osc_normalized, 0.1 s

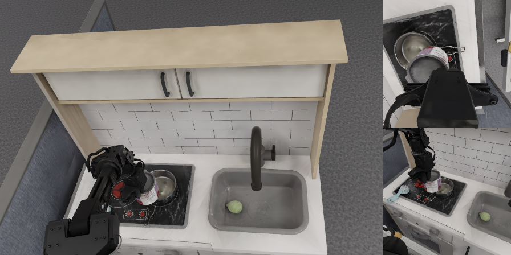R 237 61 116, 0 0 -100, -98 17 0, 5. Camera -194 -255 886, 62 21 -76, 15 -98 -15

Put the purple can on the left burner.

[0.049, 0.124, -0.016, 0.000, 0.000, 0.000, 1.00]
